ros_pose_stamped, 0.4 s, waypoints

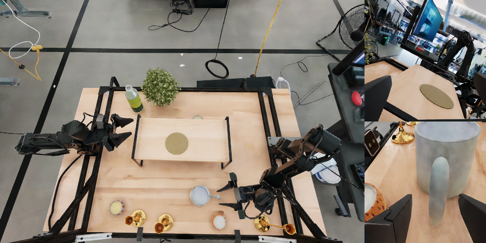R -213 -154 52, -13 90 -42, 99 13 -4, 45. L 38 226 233, 22 -96 15, -88 -13 47, 80. Camera -253 8 928, 42 1 -91, 1 -100 0
right_pose: {position: {x: -0.2127, y: -0.1538, z: 0.0519}, orientation: {x: -0.563, y: -0.625, z: -0.346, w: 0.416}}
right_gripper: {position: 0.0452}
left_pose: {position: {x: 0.0378, y: 0.2258, z: 0.2332}, orientation: {x: 0.593, y: -0.271, z: 0.460, w: 0.603}}
left_gripper: {position: 0.0798}

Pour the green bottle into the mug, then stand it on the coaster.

right_pose: {position: {x: -0.1969, y: -0.1905, z: 0.0954}, orientation: {x: -0.558, y: -0.633, z: -0.341, w: 0.415}}
right_gripper: {position: 0.0462}
left_pose: {position: {x: 0.0378, y: 0.2257, z: 0.2329}, orientation: {x: 0.593, y: -0.272, z: 0.460, w: 0.602}}
